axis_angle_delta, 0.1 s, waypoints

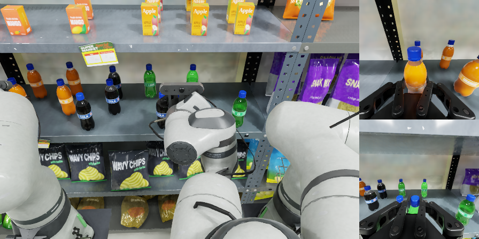R 400 -36 197, 98 -6 -18, -6 -100 1, 26. L 540 601 86, 92 -5 -38, -5 -100 0, 55. Camera -328 13 690, 76 -5 -64, -5 -100 2

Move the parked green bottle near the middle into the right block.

right position: 3.3 -3.5 -0.1; rotation: 0.18 -0.14 -0.97 2.8; gripper: 0.0
left position: 0.3 0.2 -0.9; rotation: 0.19 -0.46 0.87 0.7; gripper: 1.6
